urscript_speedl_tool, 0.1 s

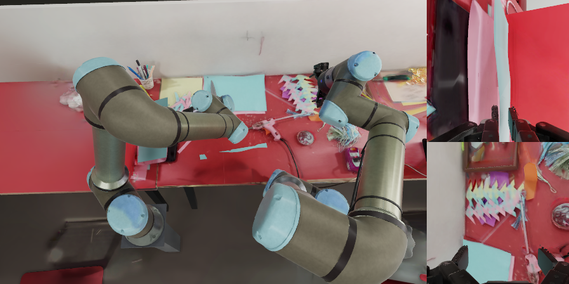R 366 759 613, -4 88 47, 8 47 -88, 88. L -224 950 573, -88 47 -2, -47 -88 -1, 15. Camera 1017, -1 89 46, 100 1 0

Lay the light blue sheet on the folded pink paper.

speedl(in_tool([0.000, 0.000, 0.000, 0.00, 0.00, 0.00]), a=5) # right
rq_move(0) # right
speedl(in_tool([0.000, -0.001, 0.024, 0.72, 0.00, 0.00]), a=5) # left
rq_move(139) # left
